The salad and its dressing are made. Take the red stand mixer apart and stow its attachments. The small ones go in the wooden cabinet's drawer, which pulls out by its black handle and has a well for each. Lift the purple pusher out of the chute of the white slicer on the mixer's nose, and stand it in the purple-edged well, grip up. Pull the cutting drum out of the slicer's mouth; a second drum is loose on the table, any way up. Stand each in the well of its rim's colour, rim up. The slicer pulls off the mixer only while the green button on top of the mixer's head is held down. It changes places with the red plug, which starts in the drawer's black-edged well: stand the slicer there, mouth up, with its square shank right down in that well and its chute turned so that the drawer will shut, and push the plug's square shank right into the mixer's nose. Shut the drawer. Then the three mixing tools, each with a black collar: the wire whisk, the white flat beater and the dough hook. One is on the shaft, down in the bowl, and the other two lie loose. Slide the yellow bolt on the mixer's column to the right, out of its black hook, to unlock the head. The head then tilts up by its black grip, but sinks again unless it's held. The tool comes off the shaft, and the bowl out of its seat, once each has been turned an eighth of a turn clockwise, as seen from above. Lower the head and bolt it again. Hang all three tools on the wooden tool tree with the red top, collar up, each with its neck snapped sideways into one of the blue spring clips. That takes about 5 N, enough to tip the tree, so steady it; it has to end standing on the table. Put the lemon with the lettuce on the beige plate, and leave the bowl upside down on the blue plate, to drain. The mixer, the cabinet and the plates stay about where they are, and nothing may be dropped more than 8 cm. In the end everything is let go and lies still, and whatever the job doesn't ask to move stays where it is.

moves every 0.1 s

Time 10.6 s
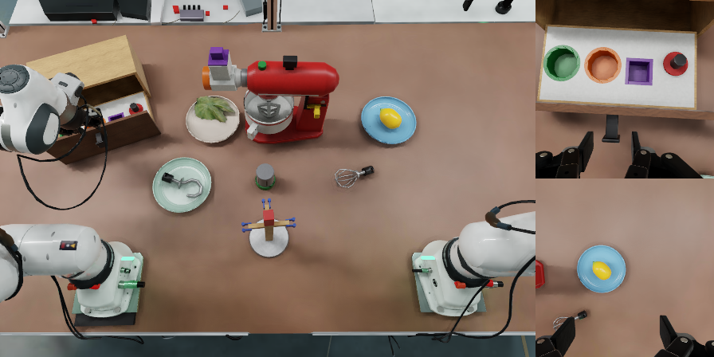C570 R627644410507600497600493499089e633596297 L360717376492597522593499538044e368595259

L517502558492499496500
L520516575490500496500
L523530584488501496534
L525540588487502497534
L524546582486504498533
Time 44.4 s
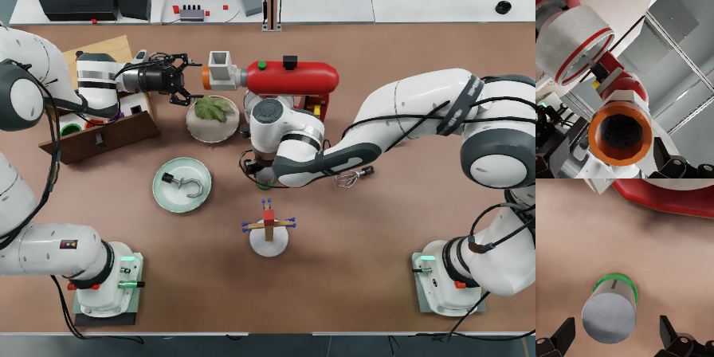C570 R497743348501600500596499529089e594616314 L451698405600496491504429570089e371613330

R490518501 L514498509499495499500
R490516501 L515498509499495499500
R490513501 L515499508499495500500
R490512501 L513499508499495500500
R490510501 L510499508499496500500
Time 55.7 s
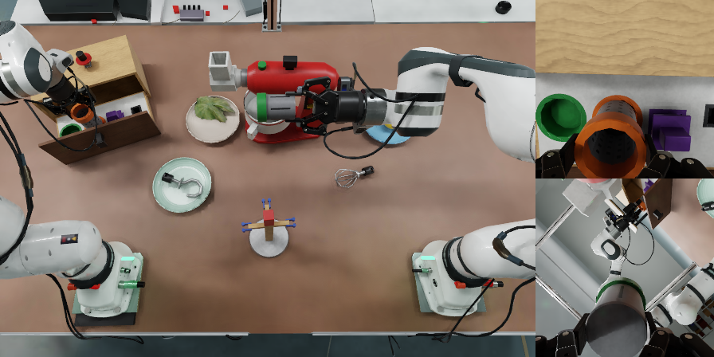C570 R507665359400500500500573432061e624594277 L339735400502600496594499535071e364600308

hold
hold
hold
hold
hold
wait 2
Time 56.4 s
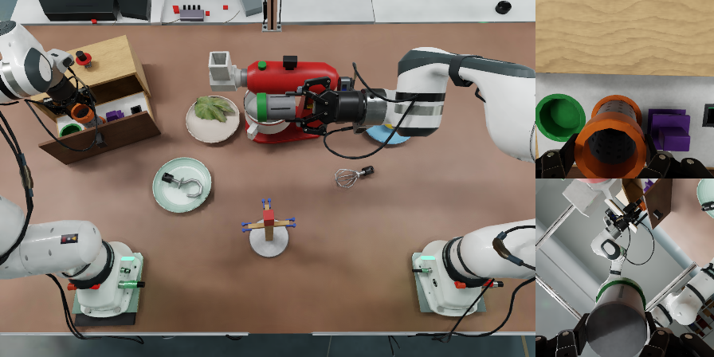C570 R507665359400500500500573432061e624594277 L340736400502600496594499535071e364600308

hold
L500501498
L501504498501501500490
L501507498
L502510497
L501511497
L501513497
L501514498
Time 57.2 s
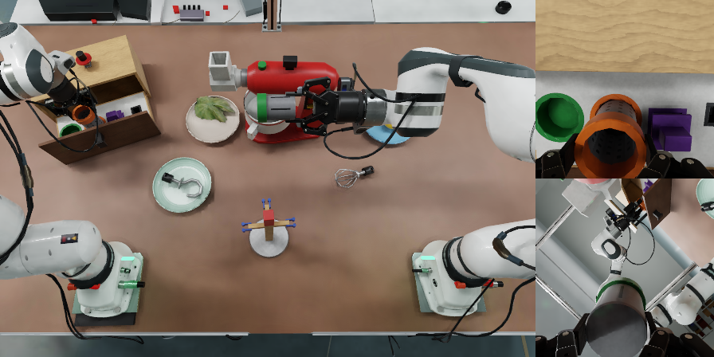C570 R507665359400500500500573432061e624594277 L340737400503600496594499534071e364600309

L501514498
L501515498
L501515498
L501514498
L501514498
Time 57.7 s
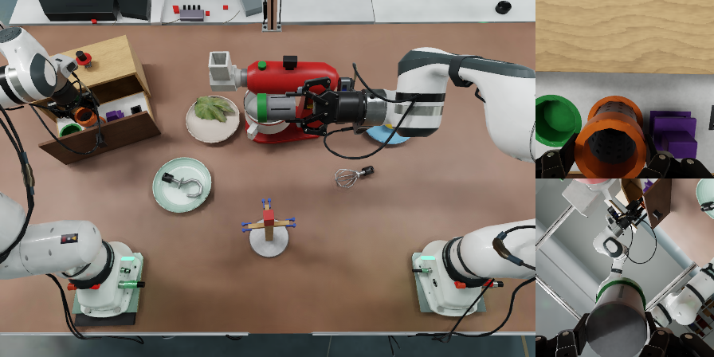C570 R507665359400500500500573432061e624594277 L340741400503600496594499534071e363601311

L501515497
L500514497
L500514497
L500515497
L501514498
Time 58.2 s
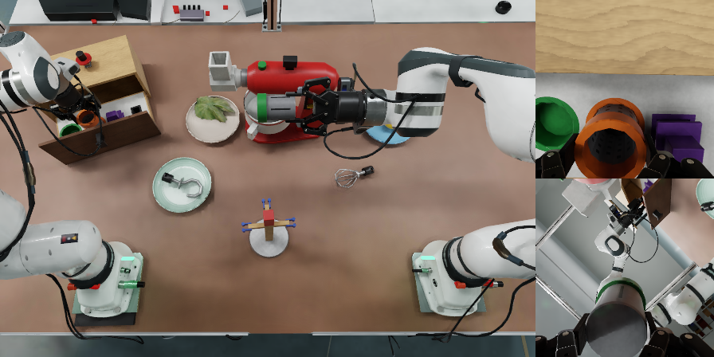C570 R507665359400500500500573432061e624594277 L340743399503600496594499534071e363602313

L500515497
L500500500500500500490
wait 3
L500500500500500500514
L500500500500500500514
L500500500500500500514
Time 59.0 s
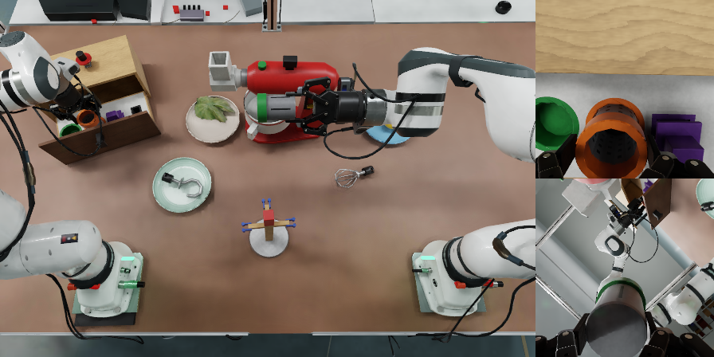C570 R507665359400500500500573432061e624594277 L340743400503600496594499534080e363602313

L500500500500500500509
hold
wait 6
L500484499
L500468500
L500450500
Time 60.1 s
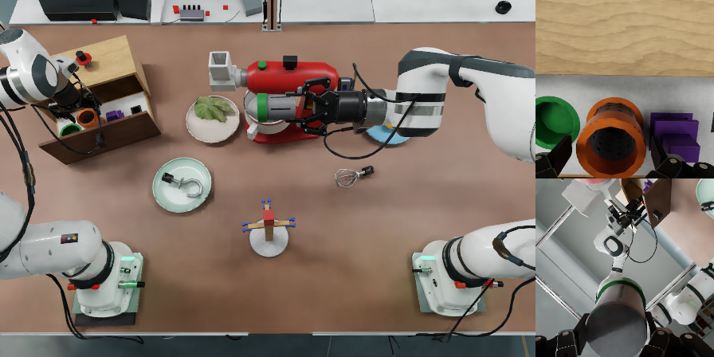C570 R507665359400500500500573432061e624594277 L340740400503600495594498534084e363601311

L500436499
L502434496502499500500
L504438494502498500500
L517450489503496495500
L529461486503494491500
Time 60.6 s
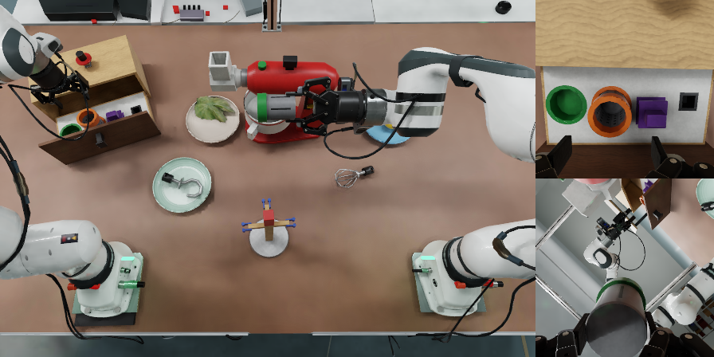C570 R507665359400500500500573432061e624594277 L343719400508600498593494536084e365596298

L549469481502493485500
L563473476501494482500
L573476471500495480500
L577476469500495479500
L577476467499496478504
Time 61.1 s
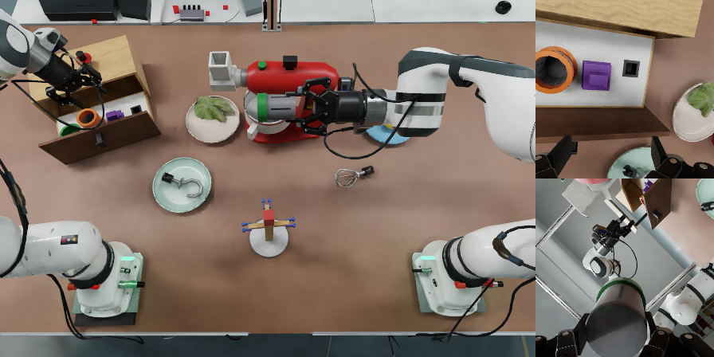C570 R507665359400500500500573432061e624594277 L367708394534594499585470543085e367594288

L576477466498496478505
L574477466497496478500
L574478467497496478500
L574478467496495478500
L573478466496495478500
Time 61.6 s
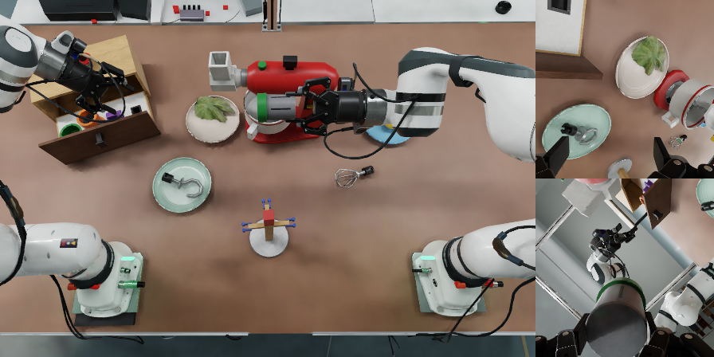C570 R507665359400500500500573432061e624594277 L397698385562578496569447549089e369593280

L572477465495495478500
L571477465495495478500
L570476465495495477500
L570475465494495477500
L569474465494495477500
